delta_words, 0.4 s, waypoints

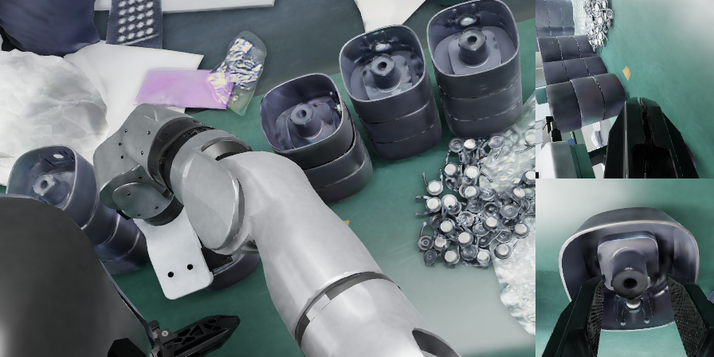R -299 663 287, 0 100 -1, -97 -1 -26, 42. L -259 636 180, 74 47 49, -38 89 -26, 0. Camera 702, -29 84 45, 94 33 0

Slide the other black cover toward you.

R right 2 down 1 away 1 tipright 1 close 42 L right 0
